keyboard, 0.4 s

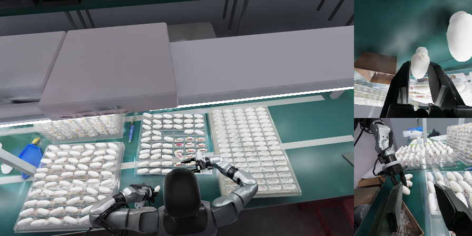R 10 910 332, -99 5 -14, -13 16 98, 43. L -145 1036 242, 31 90 30, -79 7 60, 22. Camera 1079, -2 82 57, 100 3 0

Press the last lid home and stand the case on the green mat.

R> x1 L> f11 x6
